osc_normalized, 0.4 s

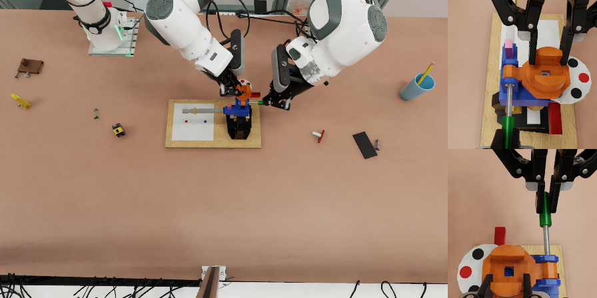R 407 66 264, 1 51 -86, 100 -1 0, 31. L 447 160 260, -1 -48 -88, -100 -1 1, 12. Camera 840 27 936, -32 0 -95, -1 100 0

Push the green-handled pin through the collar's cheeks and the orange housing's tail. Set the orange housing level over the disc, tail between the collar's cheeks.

[0.000, 0.000, 0.000, 0.000, 0.000, 0.000, 0.99, 0.000, -0.039, -0.002, 0.000, 0.000, 0.000, 1.00]
